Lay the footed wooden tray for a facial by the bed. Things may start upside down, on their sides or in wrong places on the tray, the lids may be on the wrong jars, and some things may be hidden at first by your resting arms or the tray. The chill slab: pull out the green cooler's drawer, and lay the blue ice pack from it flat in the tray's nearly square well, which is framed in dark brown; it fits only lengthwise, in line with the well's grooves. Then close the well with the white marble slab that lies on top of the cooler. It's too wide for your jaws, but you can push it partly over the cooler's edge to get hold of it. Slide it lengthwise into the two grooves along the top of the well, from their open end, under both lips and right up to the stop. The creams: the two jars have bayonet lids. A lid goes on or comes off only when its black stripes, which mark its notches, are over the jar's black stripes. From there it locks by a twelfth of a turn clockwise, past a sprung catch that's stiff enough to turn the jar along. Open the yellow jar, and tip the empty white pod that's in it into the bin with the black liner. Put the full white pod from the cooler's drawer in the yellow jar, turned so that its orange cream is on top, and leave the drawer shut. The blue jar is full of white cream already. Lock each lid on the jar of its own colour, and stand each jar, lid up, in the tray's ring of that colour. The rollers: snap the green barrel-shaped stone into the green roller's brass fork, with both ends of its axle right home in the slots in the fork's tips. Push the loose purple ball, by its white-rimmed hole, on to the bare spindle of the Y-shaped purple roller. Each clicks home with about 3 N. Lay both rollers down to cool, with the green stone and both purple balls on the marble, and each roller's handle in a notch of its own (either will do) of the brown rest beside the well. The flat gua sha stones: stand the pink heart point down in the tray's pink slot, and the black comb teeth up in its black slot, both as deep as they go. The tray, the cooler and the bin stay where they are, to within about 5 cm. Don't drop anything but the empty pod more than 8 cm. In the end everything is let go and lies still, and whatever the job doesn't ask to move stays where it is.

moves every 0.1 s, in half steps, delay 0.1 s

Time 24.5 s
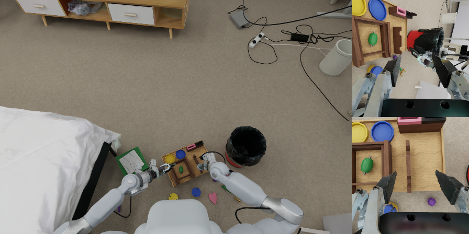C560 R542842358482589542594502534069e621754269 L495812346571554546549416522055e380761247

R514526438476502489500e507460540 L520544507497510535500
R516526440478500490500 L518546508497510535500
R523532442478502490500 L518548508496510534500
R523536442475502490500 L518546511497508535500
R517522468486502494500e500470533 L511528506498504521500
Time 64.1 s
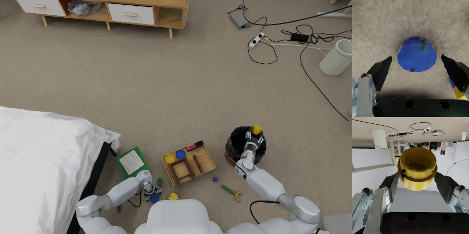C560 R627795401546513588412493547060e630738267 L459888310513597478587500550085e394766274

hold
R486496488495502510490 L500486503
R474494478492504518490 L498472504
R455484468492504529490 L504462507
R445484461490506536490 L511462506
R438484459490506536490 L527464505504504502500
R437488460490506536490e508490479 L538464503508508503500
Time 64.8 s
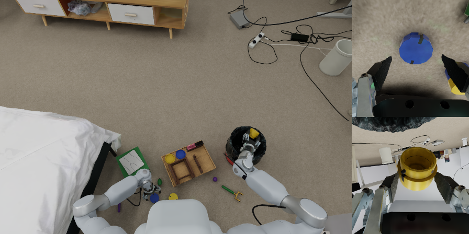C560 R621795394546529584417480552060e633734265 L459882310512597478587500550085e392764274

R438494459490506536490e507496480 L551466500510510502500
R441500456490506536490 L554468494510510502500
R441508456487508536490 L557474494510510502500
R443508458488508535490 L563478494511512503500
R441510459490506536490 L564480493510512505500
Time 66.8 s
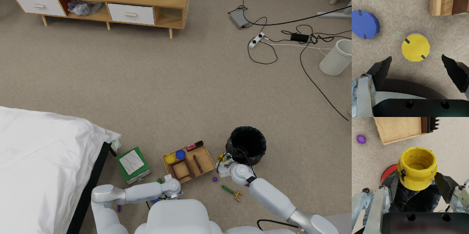C560 R572815357494583555482445581060e636732251 L492867309500600500595500531085e408766289

R469532469489504521490 L503500497
R470532473492504521490 Le503482524
R460538471492506527490 Le503478527
R468538467490506522490 L498500504
R470536470490506522490
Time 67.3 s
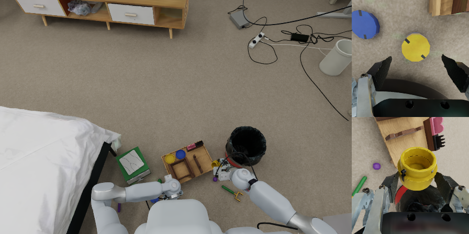C560 R562823349478584549498449586060e636734247 L492867309500600500595500531085e408764292

R462540470492506527490
R467540470490506522490 Le503482521
R469542469490506522490 Le505480523
R462544470492506527490 L498498504
R468546467490506522490
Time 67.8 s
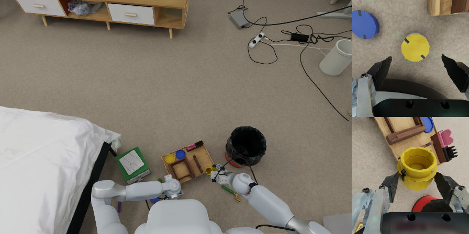C560 R553833342462581545512457589060e634738244 L492867309500600500595500531085e408762294

R469546469490506522490
R463548469490506525490
R468550467489506524490 Le503484519
R468552467489506524490 Le503482519
R465556467489506524490
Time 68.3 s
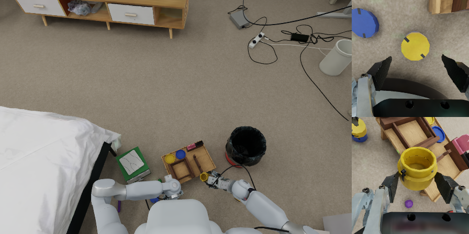C560 R543843335447574541525468591060e631746240 L492867309500600500595500531085e409761295

R465558464490506522490
R468558467490506522490
R468560467489506524490
R466564466489506524490
R480544475494504514490 Le504486516
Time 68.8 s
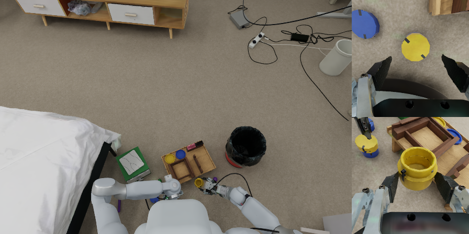C560 R534856328434564539535481592060e624757236 L492867309500600500595500531085e409760296

R483544475492502512490 Le505484517
R474550478492504518490
R467564470490506522490
R481544479494504514490
R487546485495502510490
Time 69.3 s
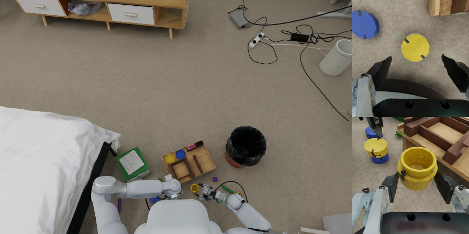C560 R528868321426556537540492591060e616767235 L492867309500600500595500531085e409758298

R482548489495502513490
R481550485494502511490
R492544491497502506490 Le504490510
R497538500 Le504488513
R497534497499500501490
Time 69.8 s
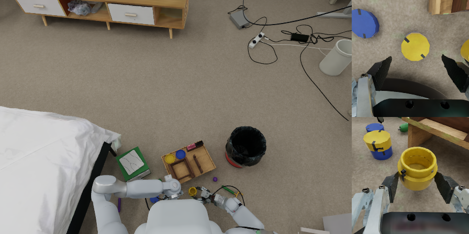C560 R524879319422551537542498591060e608774236 L492867309500600500595500531085e409757299

R497522497
R500516500
R499514501
R496514501
R497514500
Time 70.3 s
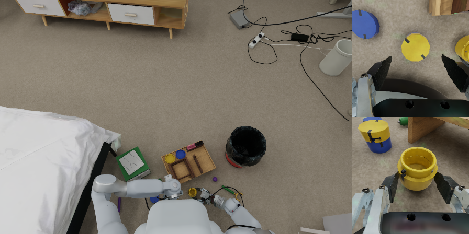C560 R524885319422551537542499591060e605777237 L492867309500600500595500531085e410756300

R497514500
R497516500
R497508500
hold
hold
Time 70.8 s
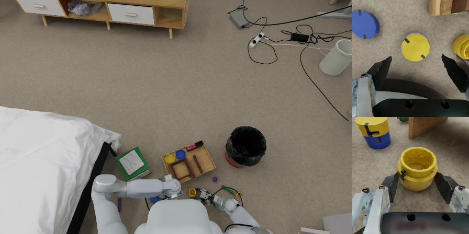C560 R524887319422550537542499591060e602779239 L492867309500600500595500531085e410756300

hold
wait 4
R499500501499500501526 L500528500
R499500501499500501526 L501558499
R500500503500500500522 L493568495
R499500499500500500507 L490562495
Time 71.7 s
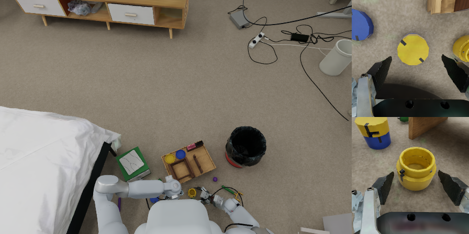C560 R524887319422550536542499591080e603779239 L493873309501600501595499531085e412759299

R516490491 L493536501
R532480484 L494514500e501512489
R543470479 L497502500e498508491
R536464483
R528468486 L494502500
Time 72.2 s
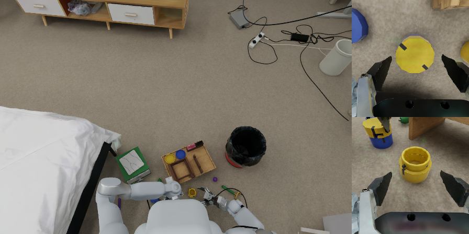C560 R530883316422550537542499591083e607775236 L493879309500600500595500531085e414762297

R520474490 L496502501
R515484492
R510486493
R509486495
R510484496
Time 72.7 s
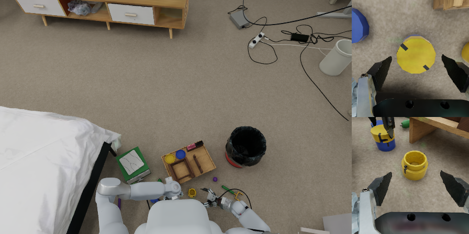C560 R534878314421550536542499591083e613770233 L492879309500600500595500531085e413762297

R509486498
R509486498
R509486498
R510490499
R506496500
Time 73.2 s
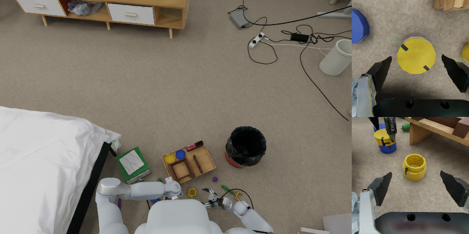C560 R535874313421550536541499591083e615767232 L492879309500600500595500531085e413762297

hold
hold
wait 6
L500500500499500501460
L500500500499500501460
L503500500499500499460
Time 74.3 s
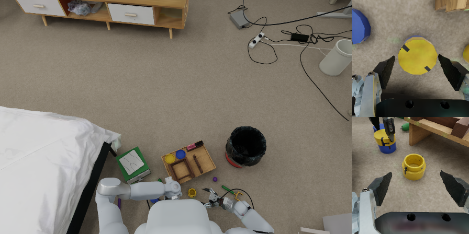C560 R536874313422550536542499591083e616767232 L492880309499600500595501531069e413762297

L503498497499500499460
L501498499500498500460
L501500499500500500460
R496470504504506496500 L501472499
R491440511508512490500 L501444499
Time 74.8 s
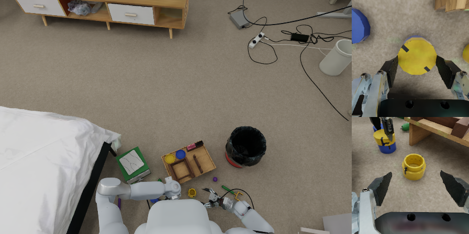C560 R536873314423551538543498590083e616766231 L492879308499600499595501531062e413761297

R475402512513516488500 L514414512502496496490
R468382516515520487500 L525398518505494493490
R463370512515520487500 L548402535508488488490
R464368514518518487500 L569416546509484481490e498494504
R467386511515516489500 L575422553509482481490e506500503
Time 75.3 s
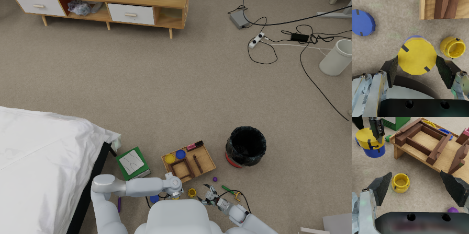C560 R534850319440556556557481580083e625752223 L498859313505600502593495538062e409756300

R471406507512514492500 L576424550509482481490
R481446503507506496500e508484500 L566434540508484482490
R489478499e507492507 L549448533506488486490
L537460526505492490490
L532466523505492493490
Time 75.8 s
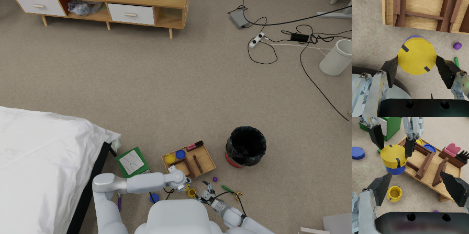C560 R530835320447555565562473574083e628747221 L512844323518598510585480549062e411756301

L522478515503494494490
L518482511503496494490
L515482511502496496490
L517482509502498496490
L515484511503498497490
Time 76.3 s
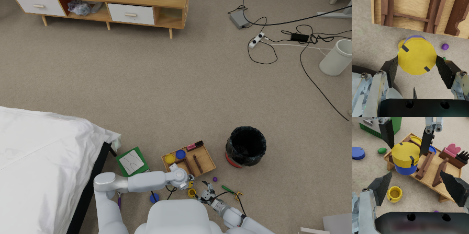C560 R529835320447555565562473574083e628747221 L517839326521597513582475552062e413756302

L512486510503496497490
L514486509
L512486510502498496490
L511488509
L505492506
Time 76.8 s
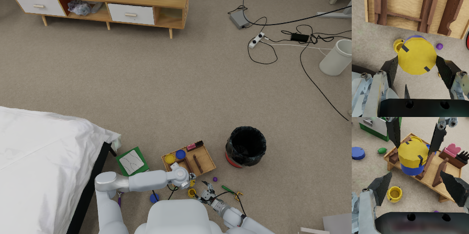C560 R529835320447555565562473574083e628747221 L520836328523596514580473553062e414756302

L501496504
L501498504
L501498504
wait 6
R487514515499502499500
R479526527
R481520523
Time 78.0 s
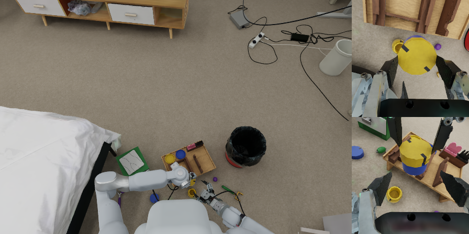C560 R528837322448556565562473574083e626749221 L520836328523596515580472554062e414756303

R488518519
R486518518
R486518518500502500500
R490514512
R490512509
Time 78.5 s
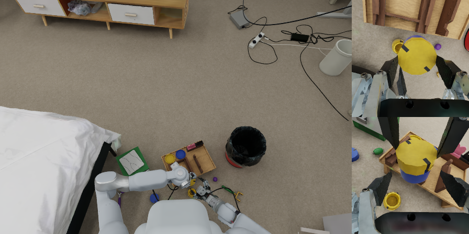C560 R524841327448556565563473573083e622757223 L520836328523596515580472554062e414756303

R492510510
R492510510
R492510510
R492510510
R494510505
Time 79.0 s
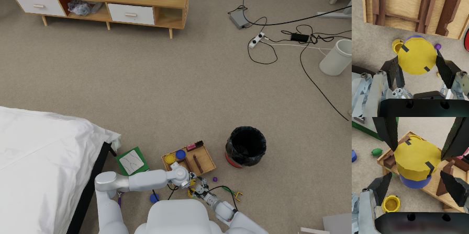C560 R522843329449555565563473573083e619761224 L520836328523596515580472554062e414756303

R497506503
hold
hold
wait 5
R500500500500500500460
R500500500500500500460
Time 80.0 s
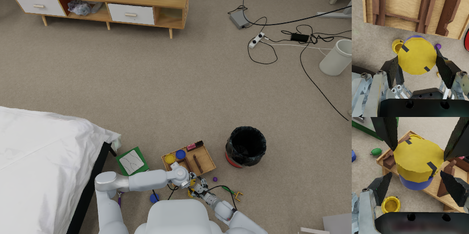C560 R522844330448556565563473573079e618762224 L520836328523596515580472554062e414756303

R500500500500500500460
R500500500500500500460
R500500500500500500460
R500500500500500500460
hold
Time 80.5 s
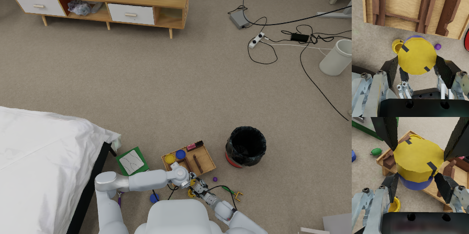C560 R522844330448556565563473573060e618762223 L520836328523596515580472554062e414756302

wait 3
R500500500503508500490 L500500500499490499490
R500500500506518503490 L499500499497480497490
R500502494506526503490 L500502494493476495490
R499502493507528505490 L500502492490474495490
R497502494505526506490 L500502494492474497490
R499504493504522504490 L499504493494478497490e504534472
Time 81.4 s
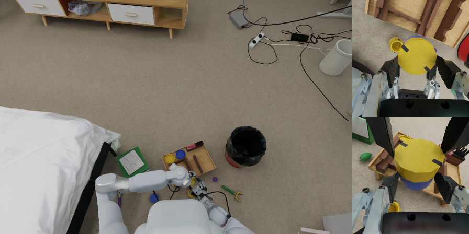C560 R522843331459551576574471560060e612766218 L520835329524596516569472567062e414758301

R500504494501512501490 L500502494496488498490e503528476
R497502494 L499504493
hold
hold
hold
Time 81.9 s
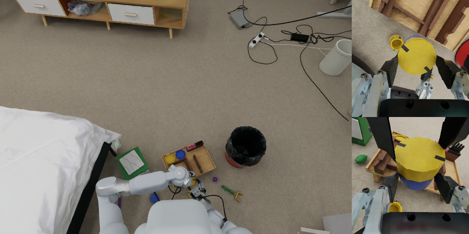C560 R522844330466549580580471552060e608769214 L520835328523596515561473574062e414762298

L496484496
L492468494
L486442491
L484426488
L490450492
L499482499e494500497
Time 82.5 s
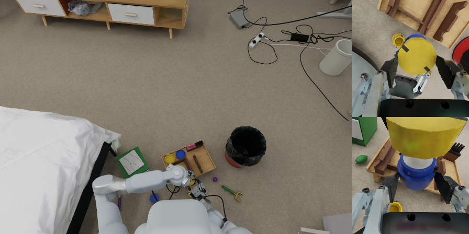C560 R522844330466549580580471552060e608769214 L518825327523596515561474575062e412759299

L497502497
L497502497
L497502497
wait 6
L472502490499502501490
L447504481498504504490
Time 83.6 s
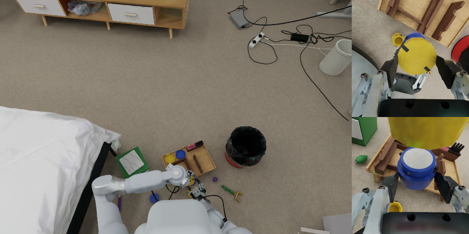C560 R522844330466549580580471552060e608769214 L518824326523596515561473575062e412759299

L433510474498506504490
L438514470497506506490
L435518470497506506490
L463510480497504503490
L470528482496504504490
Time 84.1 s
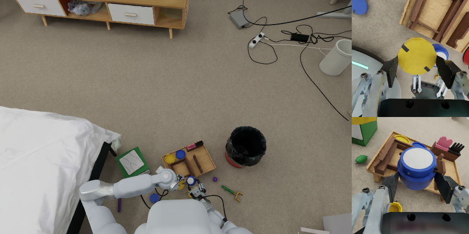C560 R522844330466549580580471552060e608769214 L501827321519597513566478572062e399756292

L468546480497508506490
L454560477494508508490
L471540486497504506490
L481544491497504506490
L482558486495506507490
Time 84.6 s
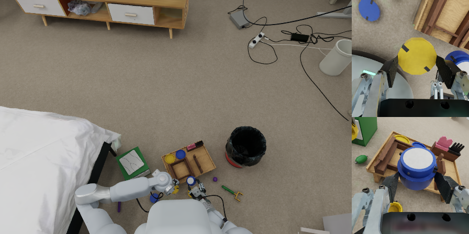C560 R522844330466549580580471552060e608769214 L493837316515598509571483568062e395756288

L477572483494506508490
L485548489497504506490
L489550491497504506490
L492562491497508506490e517506509
L487576485495508510490e521510511
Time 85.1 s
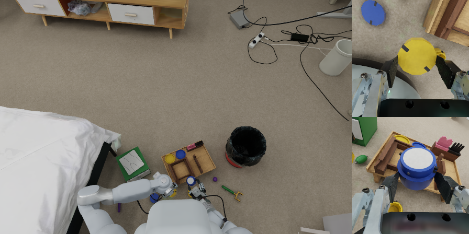C560 R522844330466549580580471552060e608769214 L490850313511599505575488565062e396759287

L488550492497504508490
L497548497497504506490
L500562494497506506490
L498576489497508508490
L498576489497506508490
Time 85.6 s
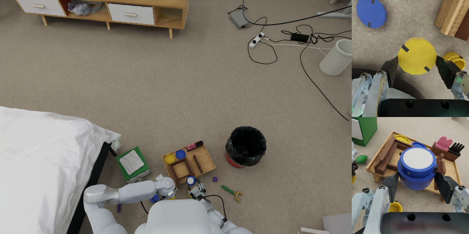C560 R522844330466549580580471552060e608769214 L489863311506600502579494561062e401762288

L499570493497504506490
L497554497497504506490
L497544500
L501536501
L497532500
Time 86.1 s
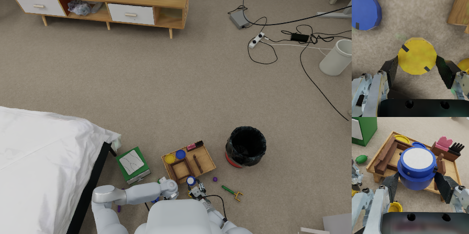C560 R522844330466549580580471552060e608769214 L489878309501600499582499557062e408767288

L497522500
L500518500e506512489
L501516501
L503516500
L503516503
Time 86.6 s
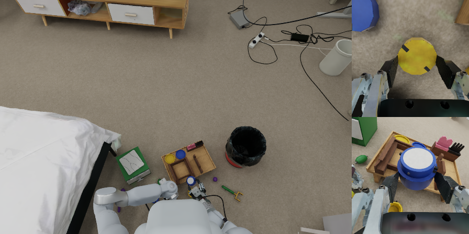C560 R522844330466549580580471552060e608769214 L488884309501600499582500557062e410770286

L503516503
L500516503
L500510503
L501504501
hold
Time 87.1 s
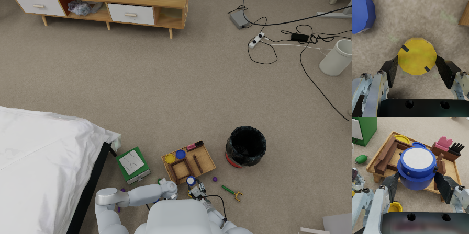C560 R522844330466549580580471552060e608769214 L488887309501600499582500557062e411771286

hold
hold
hold
L500500500500500500524
L500500500500500500524
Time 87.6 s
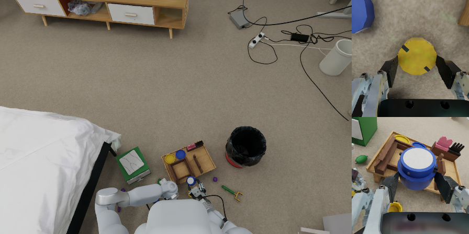C560 R522844330466549580580471552060e608769214 L488887309501600499582500557063e411771286

L500500500500500500521
L500500500500500500506
hold
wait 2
L500474500
L500446500
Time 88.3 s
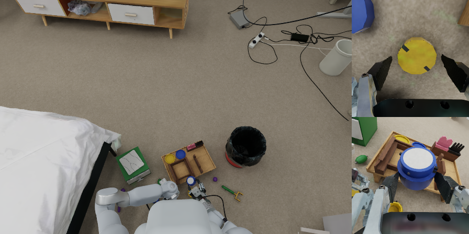C560 R522844330466549580580471552060e608769214 L488887309500600499582500557085e411770286

L489442502504514499500
L479452503507528499500
L465472497508534500500
L465484497510536499500e461478490
L462492494508536500500e461480487
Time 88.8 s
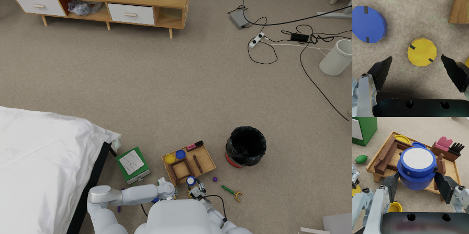C560 R522844330466549580580471552060e608769214 L483877309501600504592497540085e403764288

L465494491508536500500
L465492494508536500500
L462490497508536500500
L462492497508536500500
L462492494510536502500
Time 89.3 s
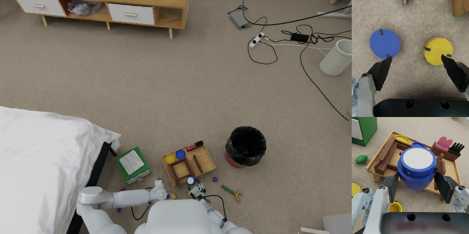C560 R522844330466549580580471552060e608769214 L474876308503599512600496508085e394757285

L462492494510536502500
L465492494508536500500e463472480
L462492497508534500500e463472477
L465494494507532499500
L478496493503520500500
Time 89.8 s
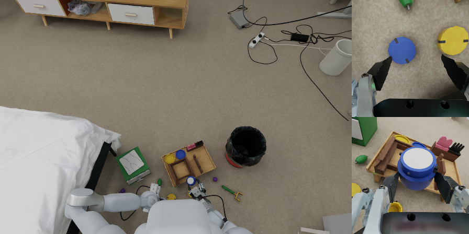C560 R522844330466549580580471552060e608769214 L465874308508598519597497475085e386750282

L480494499504516502500
L484492501506518500500
L478496496504516502500
L483496499504516499500
L490496501503510500500
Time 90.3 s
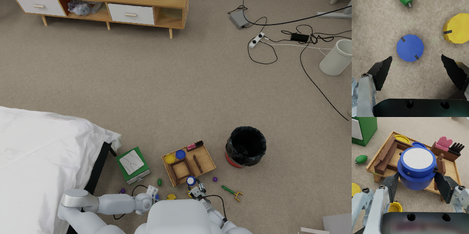C560 R522844330466549580580471552060e608769214 L460874307510597521592499461085e382746281

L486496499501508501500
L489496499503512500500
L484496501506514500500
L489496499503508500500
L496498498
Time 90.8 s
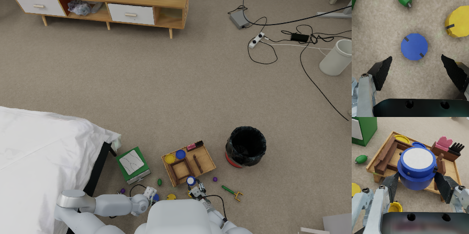C560 R522844330466549580580471552060e608769214 L457873307513596523587500450085e380743280

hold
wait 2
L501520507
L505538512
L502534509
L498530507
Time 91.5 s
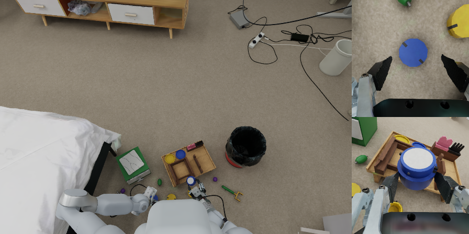C560 R522844330466549580580471552060e608769214 L458877308514596523586500450085e381744281

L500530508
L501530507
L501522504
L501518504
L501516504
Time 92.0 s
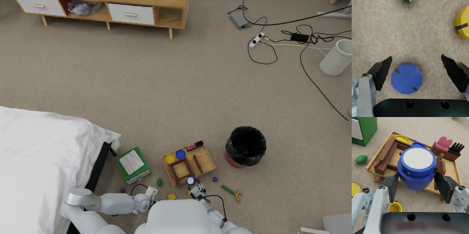C560 R522844330466549580580471552060e608769214 L458883309513597523586500450085e384748282

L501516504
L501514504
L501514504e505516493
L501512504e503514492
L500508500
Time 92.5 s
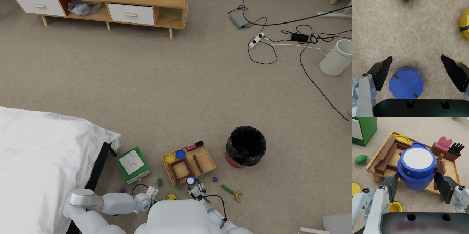C560 R522844330466549580580471552060e608769214 L459887310513596523586500450085e386750282

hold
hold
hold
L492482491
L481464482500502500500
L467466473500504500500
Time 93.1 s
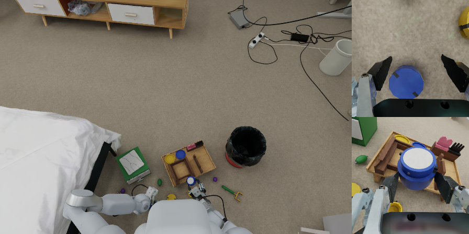C560 R522844330466549580580471552060e608769214 L457886309513597523586500450085e385750281

L466480469500506500500
L476492473
L481502479
L482506484500502500500
L478510479
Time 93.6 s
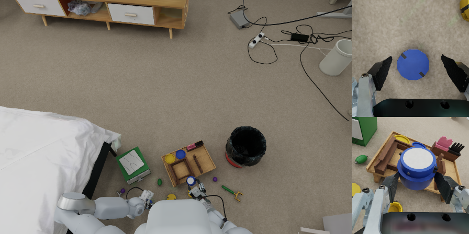C560 R522844330466549580580471552060e608769214 L451882304514596522585500447085e379745277

L481508482500502500500e491500481
L488510490e495504486
L493514495
L499516501
L499516501
